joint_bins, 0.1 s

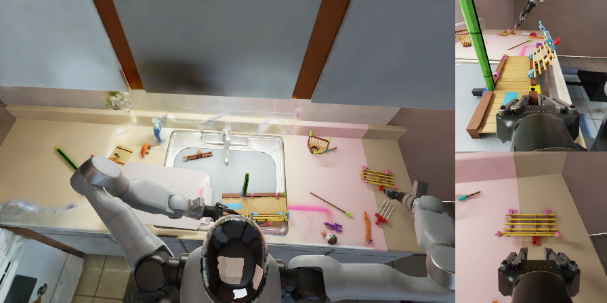R joints -76 -18 -1 74 102 -20 -21, 446 -726 66, 58 -7 -81, -13 -99 0, 35. L joints 135 45 -49 -125 -68 -22 1, 288 -17 43, 8 -86 -50, -100 -10 0, 19. Camera -95 11 1228, 52 3 -85, 6 -100 1

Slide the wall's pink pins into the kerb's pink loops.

128 128 128 128 128 128 128 87 128 128 128 128 128 128 128 0
